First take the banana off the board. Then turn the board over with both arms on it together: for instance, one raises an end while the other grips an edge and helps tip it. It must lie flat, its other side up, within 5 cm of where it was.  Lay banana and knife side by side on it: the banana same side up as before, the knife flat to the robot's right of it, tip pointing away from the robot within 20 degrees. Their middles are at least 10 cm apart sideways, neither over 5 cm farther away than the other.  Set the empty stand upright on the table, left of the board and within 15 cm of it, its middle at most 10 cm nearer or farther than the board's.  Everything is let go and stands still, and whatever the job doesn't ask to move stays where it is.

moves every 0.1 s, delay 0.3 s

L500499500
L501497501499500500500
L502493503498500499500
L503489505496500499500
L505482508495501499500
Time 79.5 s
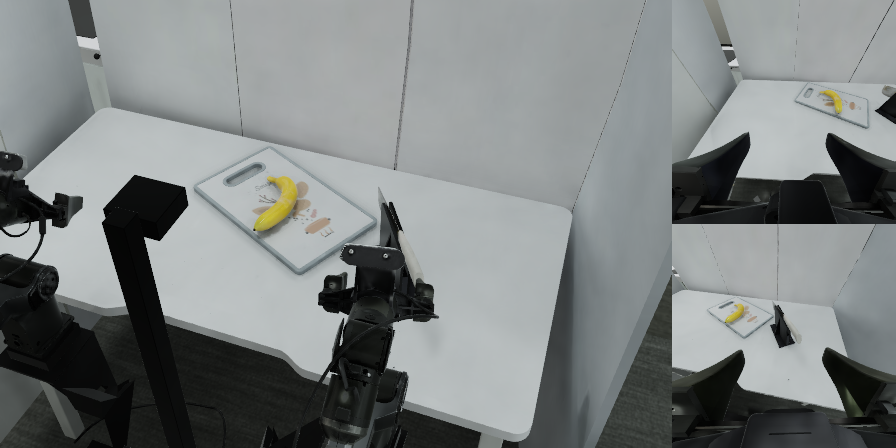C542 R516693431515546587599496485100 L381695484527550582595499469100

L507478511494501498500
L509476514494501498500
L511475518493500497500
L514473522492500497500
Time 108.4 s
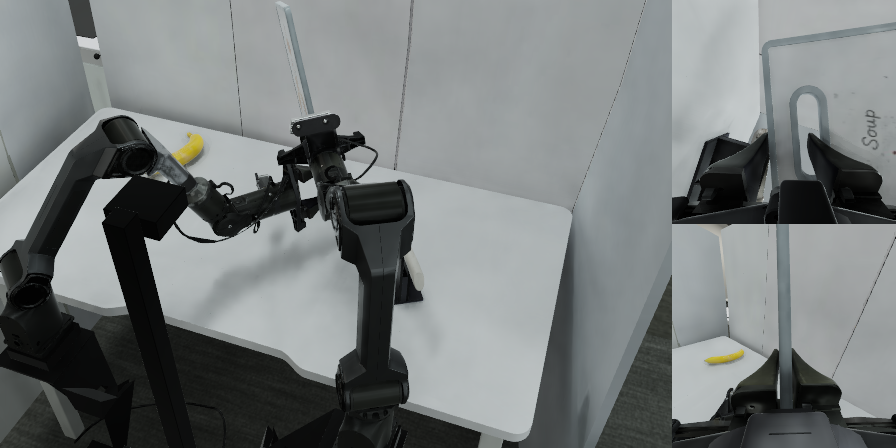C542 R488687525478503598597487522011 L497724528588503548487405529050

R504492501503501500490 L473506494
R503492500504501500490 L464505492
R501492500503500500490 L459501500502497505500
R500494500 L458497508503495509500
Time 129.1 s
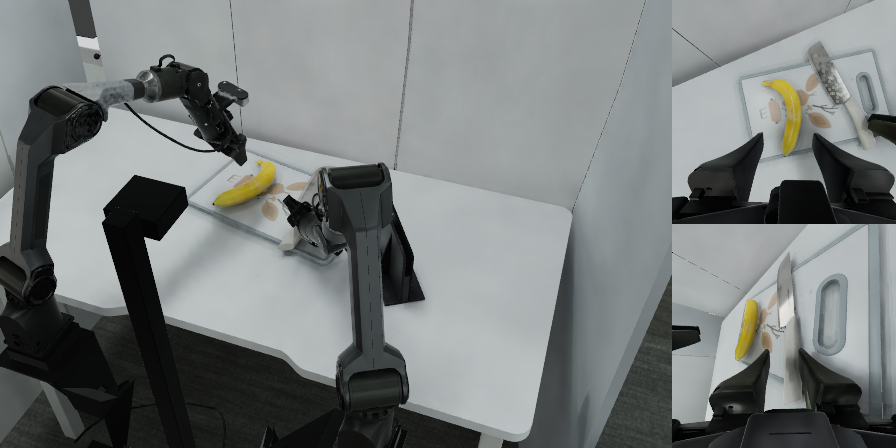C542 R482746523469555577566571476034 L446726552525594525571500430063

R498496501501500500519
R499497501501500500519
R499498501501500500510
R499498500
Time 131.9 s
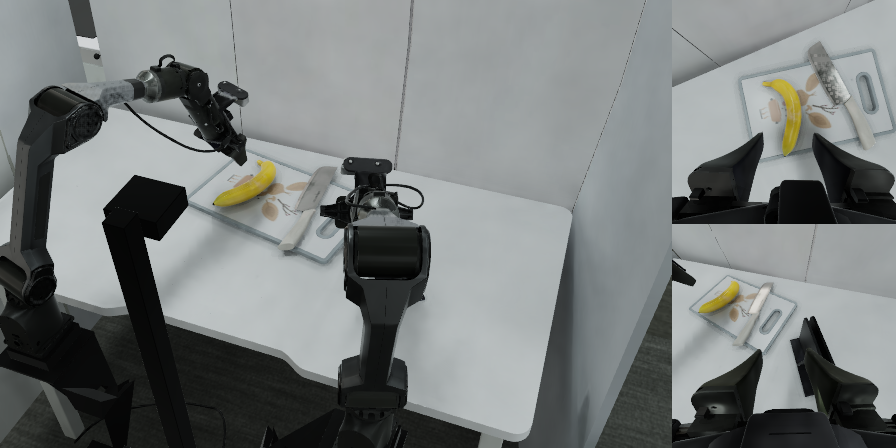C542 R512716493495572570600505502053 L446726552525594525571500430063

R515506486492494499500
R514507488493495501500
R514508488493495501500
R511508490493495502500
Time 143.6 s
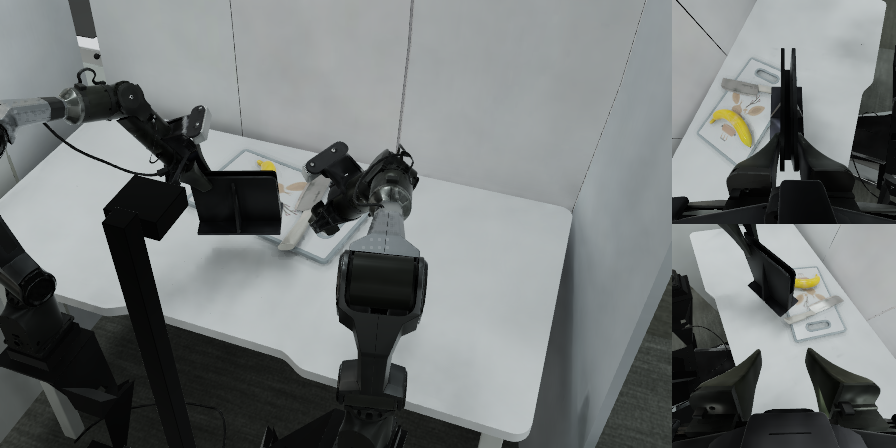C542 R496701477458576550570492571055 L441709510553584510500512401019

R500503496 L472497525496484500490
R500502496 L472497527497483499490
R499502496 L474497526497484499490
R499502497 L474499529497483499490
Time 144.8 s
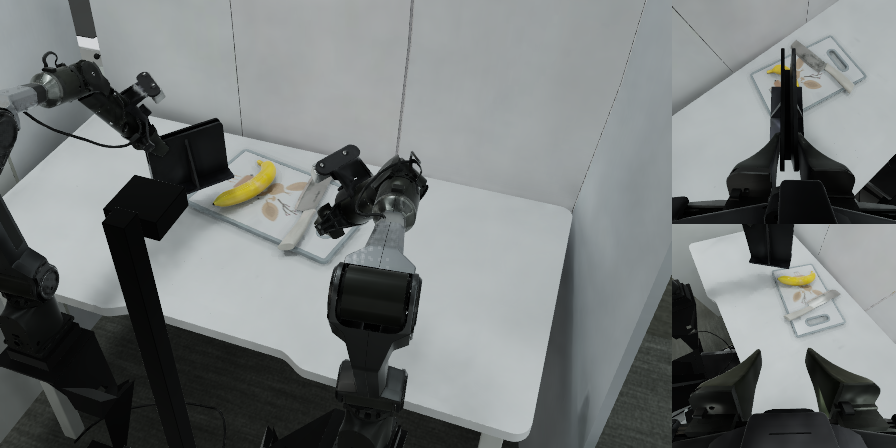C542 R498700474458576551574496567055 L414710537543585531553504415019

L481513528499481499490
L480516529499479498490
L480523530499476498490
L482524527499476499490
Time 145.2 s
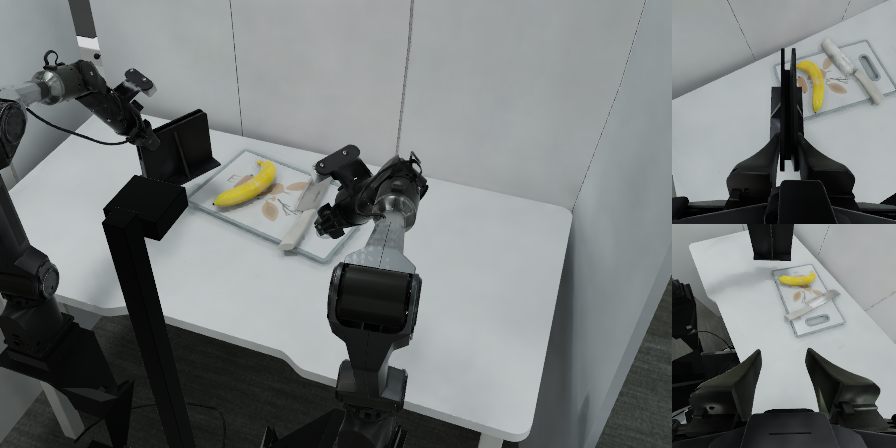C542 R498700474458576551574496567055 L408713546536586537568503427019

L488518519499482499490
L491518512499484499490
L494518508499486499490
L495518506499487499490
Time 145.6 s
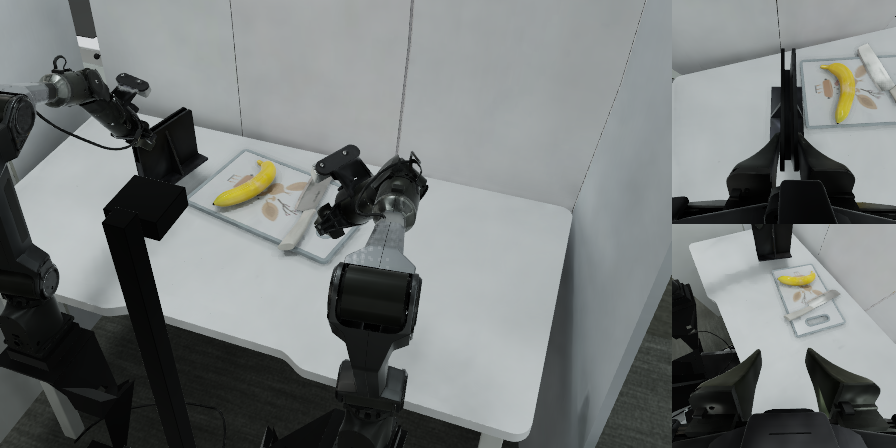C542 R498700474458576551574496567055 L402720555527586543584501445019

L497517504499490500490
L498515503500492500490
L499510502500495500490
L500509501500497500490
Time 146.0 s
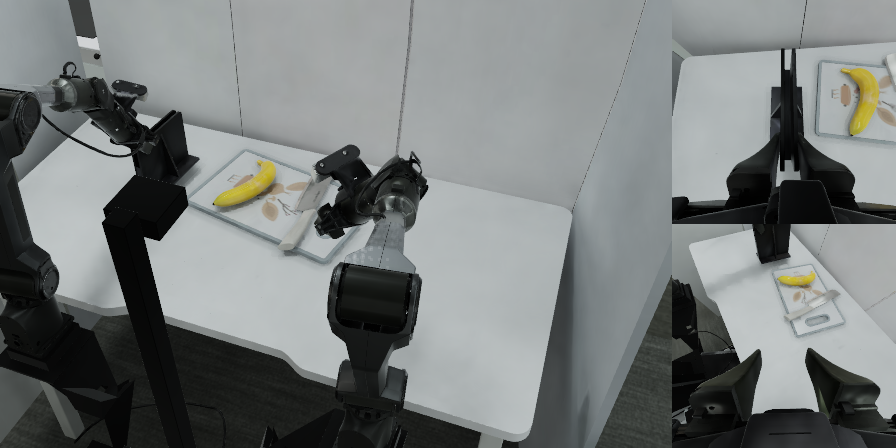C542 R498700474458576551574496567055 L399726558521587545591500459019

L500509500
L501511500
L501512499
L501509499
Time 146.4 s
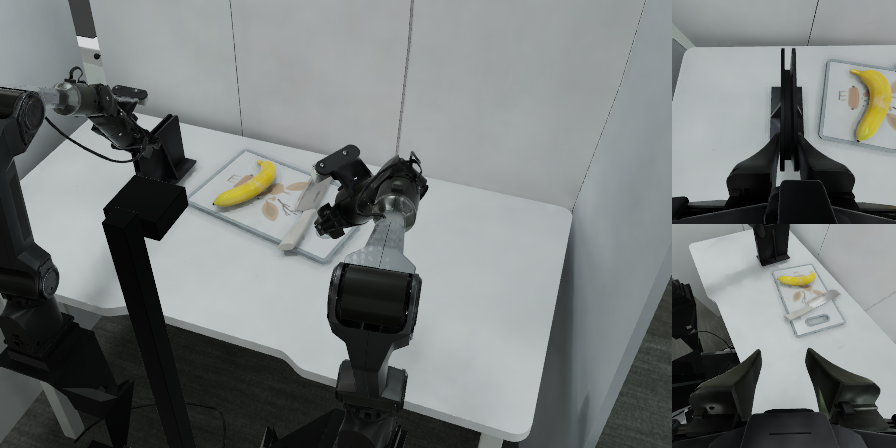C542 R498700474458576551574496567055 L399729558518587546593500464019

L501505499
L502502500
L502502499
L502502499
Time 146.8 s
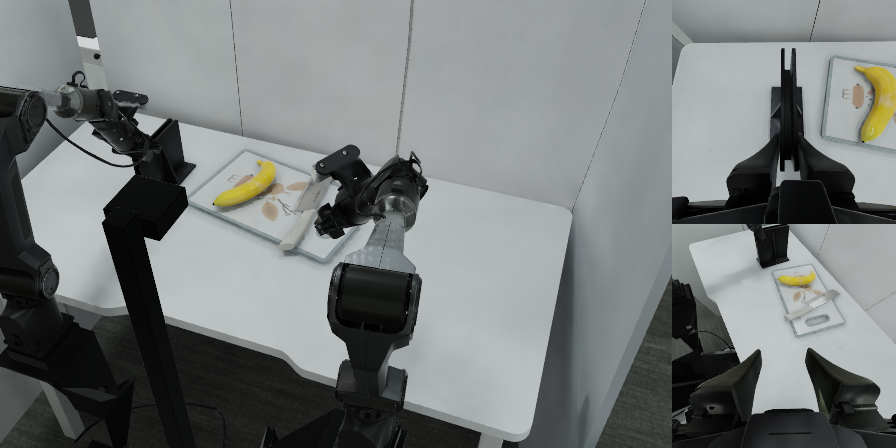C542 R498700474458576551574496567055 L398731558517587546594500465019

L502502500
L502502499
hold
hold
L500501499500500500540
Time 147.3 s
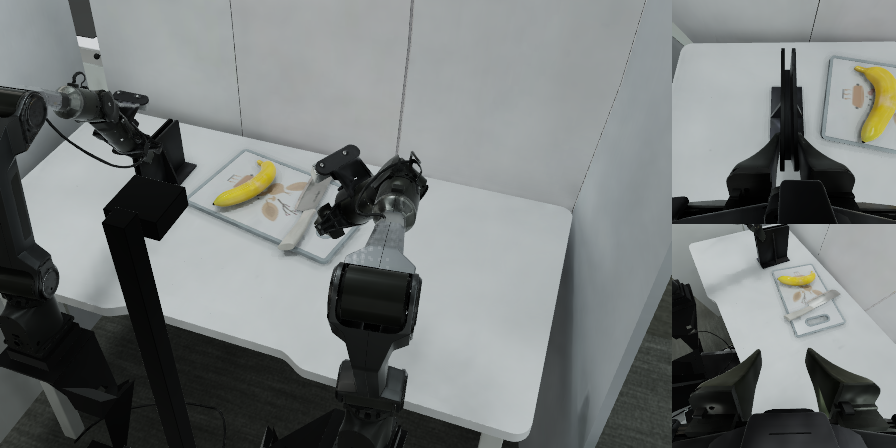C542 R498700474458576551574496567055 L399731558517587546594500465019

L500501499500500500540
L500501499500500500533
L499502498499500500513
L499502498
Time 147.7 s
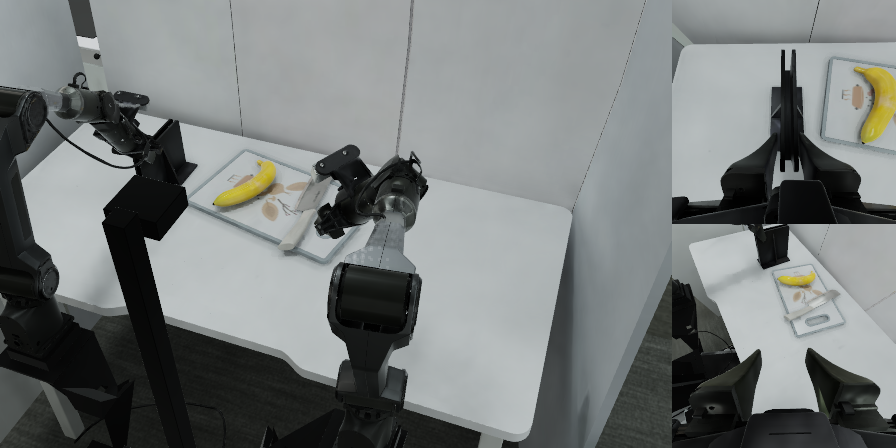C542 R498700474458576551574496567055 L399731559518586547594500465036

L499501498
L499501498
L499501498
L497489492
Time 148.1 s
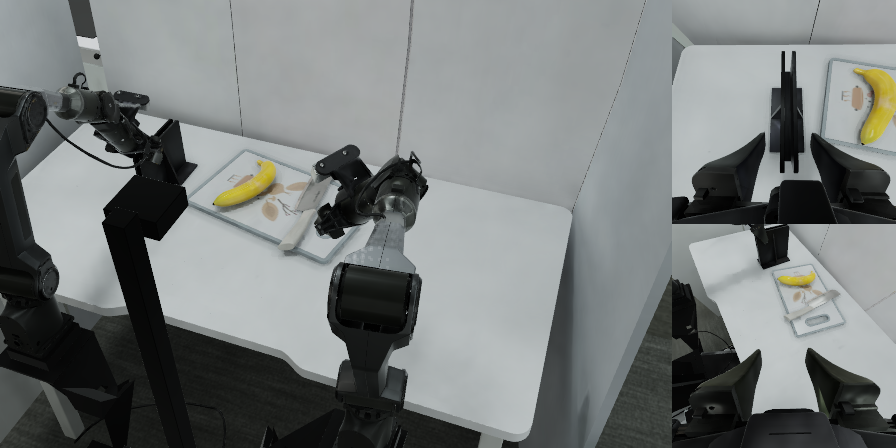C542 R498700474458576551574496567055 L399731559518586548594500465059

L494476485
L492466480
L491464478
L489465477
L489465477
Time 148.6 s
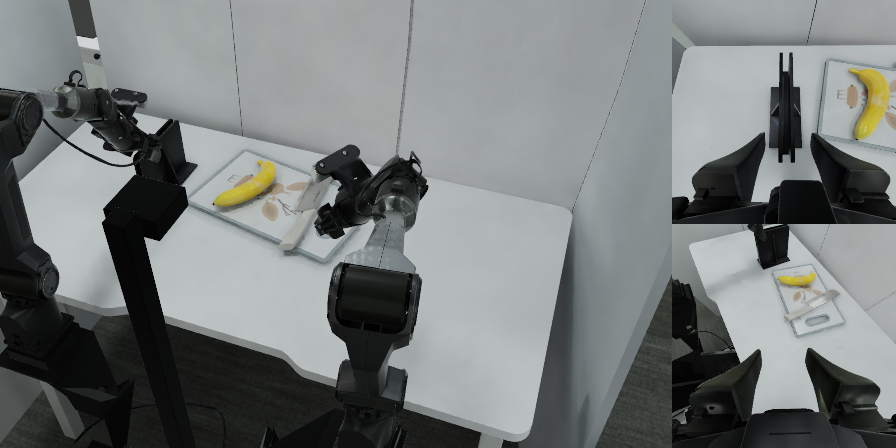C542 R498700474458576551574496567055 L399727556519586547593500464059

L491477484
L494488492
L496495499
L497496501
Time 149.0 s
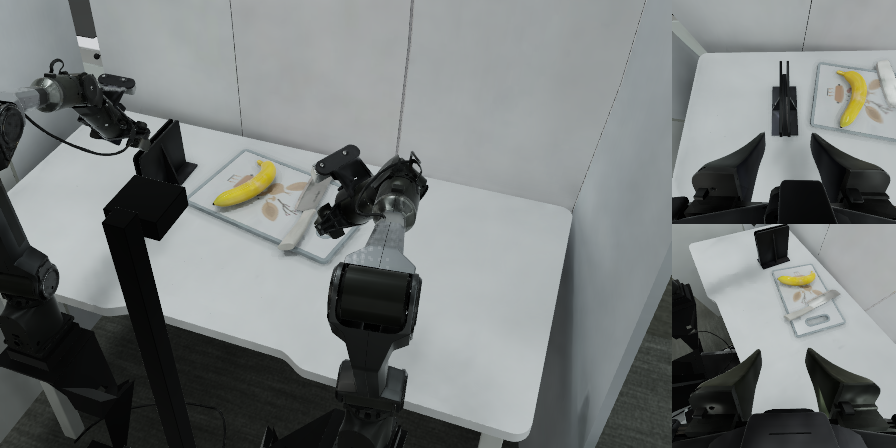C542 R498700474458576551574496567055 L397716549519586547593500464059

L497496501
L498496501
L499496502
L500497501
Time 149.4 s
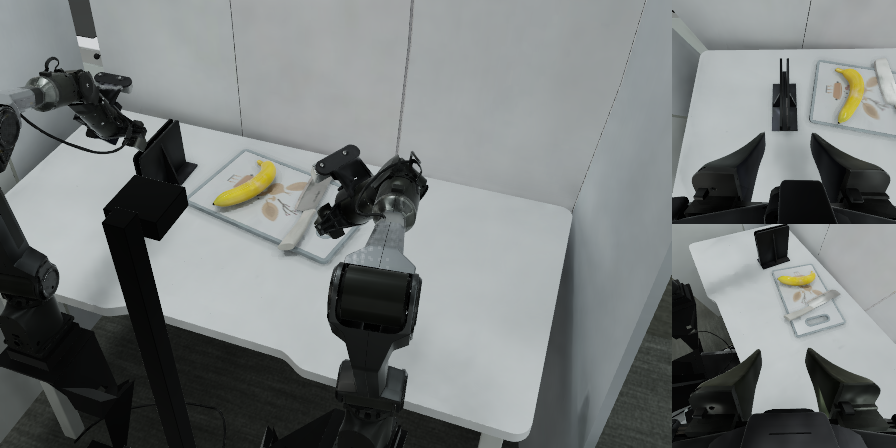C542 R498700474458576551574496567055 L396715548518587546593500464059

hold
hold
hold
hold
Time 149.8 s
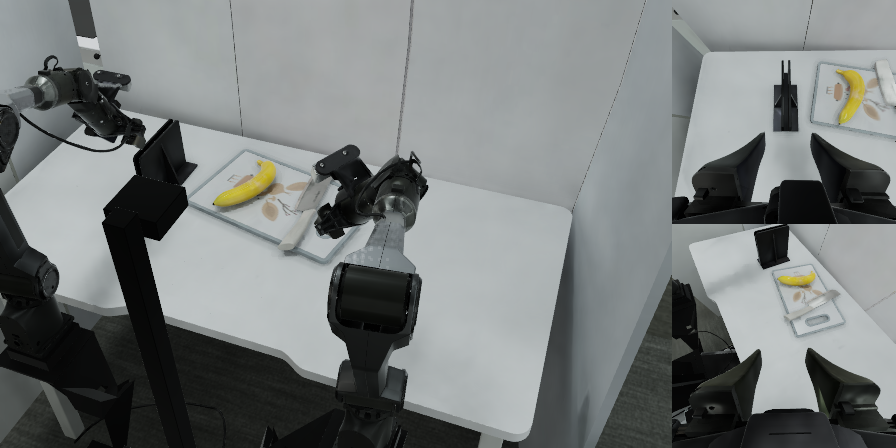C542 R498700474458576551574496567055 L396713548518586547593500464059

hold
hold
hold
hold
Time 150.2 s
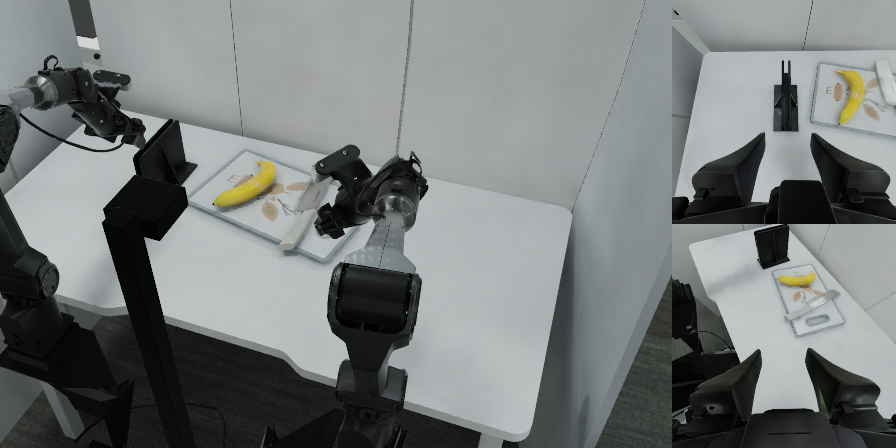C542 R498700474458576551574496567055 L396713548518586547593500464059

hold
hold
hold
hold
